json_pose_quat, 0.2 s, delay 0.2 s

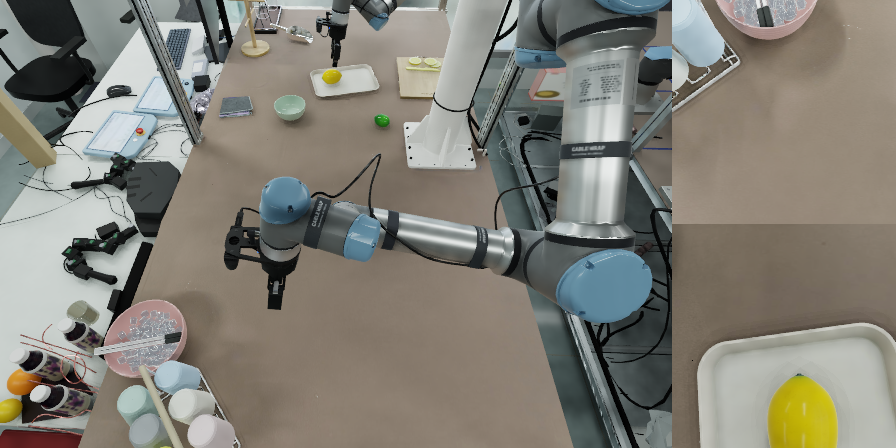R 438 -428 103, 14 13 -98, 11 -99 -12, 87. L 514 780 287, 18 1 -98, 3 -100 -1, 88. Camera 365 1116 1010, 3 -57 -82, -100 -4 -1
{"right": {"position": [0.438, -0.428, 0.103], "rotation": [0.062, -0.994, -0.052, -0.072], "gripper": 0.087}, "left": {"position": [0.514, 0.780, 0.287], "rotation": [0.006, -0.996, -0.016, -0.090], "gripper": 0.088}}

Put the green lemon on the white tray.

{"right": {"position": [0.429, -0.399, 0.098], "rotation": [0.058, -0.996, -0.024, -0.064], "gripper": 0.088}}
